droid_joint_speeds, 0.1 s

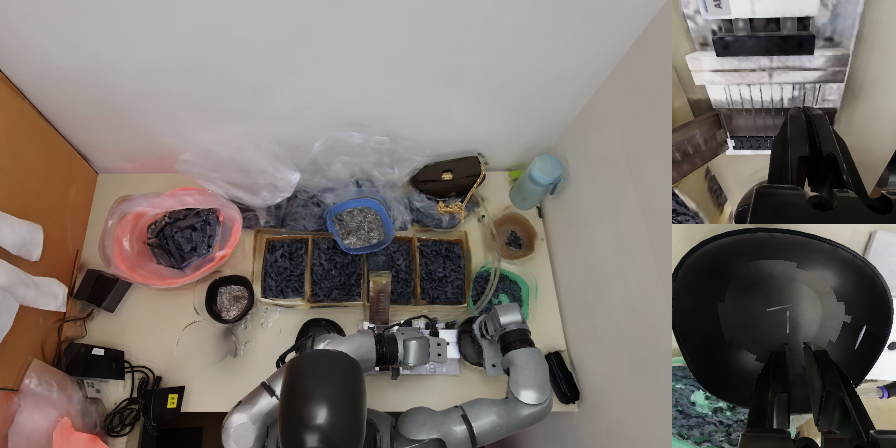R joints -62 -84 65 12 -93 -65 -9, 215 -315 33, 0 1 -100, -13 99 1, 10. L joints -114 -27 -91 52 -79 77 -21, 171 -137 44, -1 0 -100, -100 2 1, 1. Camera 26 -4 1120, 39 1 -92, 3 -100 0

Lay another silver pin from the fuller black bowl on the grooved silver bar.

[0.01, 0.02, 0.06, -0.03, -0.15, 0.08, -0.13, 0.87, 0.08, 0.00, 0.09, 0.00, -0.11, 0.04, 0.32, 1.00]
